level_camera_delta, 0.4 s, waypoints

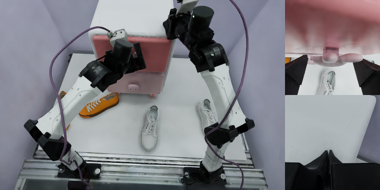R 98 387 561, -41 5 91, 91 0 42, 4. L -29 527 484, 21 46 86, 93 -37 -3, 85. Camera 894, 2 85 52, 100 -2 0

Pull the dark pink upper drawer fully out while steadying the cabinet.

R510536479482500491501 L503488506503502496499
